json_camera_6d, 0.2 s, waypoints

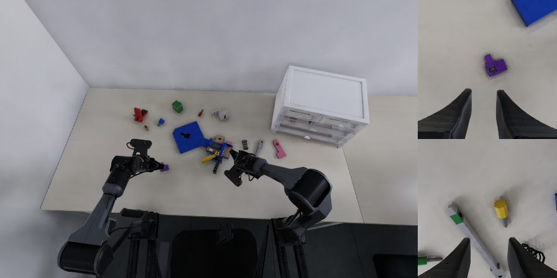R 163 118 973, 19 18 97, -69 -68 26, 32. L -243 100 884, 6 9 99, 99 13 -7, 21. Camera 992, -1 -46 -89
{"right": {"position": [0.163, 0.118, 0.973], "rotation": [-0.702, 0.712, 0.004, -0.687, -0.678, 0.260], "gripper": 0.032}, "left": {"position": [-0.243, 0.100, 0.884], "rotation": [0.138, -0.987, 0.078, 0.989, 0.132, -0.072], "gripper": 0.021}}

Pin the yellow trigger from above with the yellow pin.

{"right": {"position": [0.153, 0.122, 0.979], "rotation": [-0.590, 0.808, -0.004, -0.782, -0.569, 0.255], "gripper": 0.033}, "left": {"position": [-0.243, 0.100, 0.884], "rotation": [0.138, -0.987, 0.078, 0.989, 0.132, -0.073], "gripper": 0.021}}
